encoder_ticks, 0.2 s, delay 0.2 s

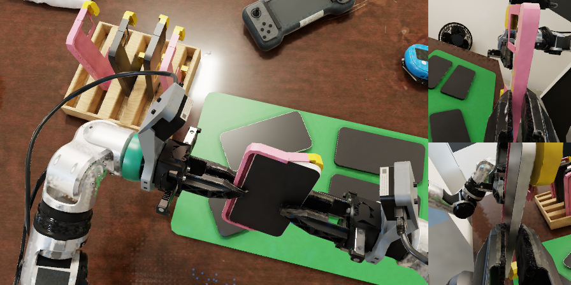R joints -26 -60 26 -14 75 11 54, 228 -46 209, 8 100 4, 92 -6 -39, 7. L joints -35 30 5 -12 -35 60 -80, 234 24 210, -9 -100 1, -92 9 39, 10. Camera 120 25 705, 31 7 -95, 22 -98 0
1747,1363,2346,1885,2896,2178,2658,7,1650,2394,2109,1906,1651,2736,1138,10

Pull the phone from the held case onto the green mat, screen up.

1831,1284,2280,1975,2922,2130,2817,0,1667,2467,2107,1947,1582,2668,1150,0
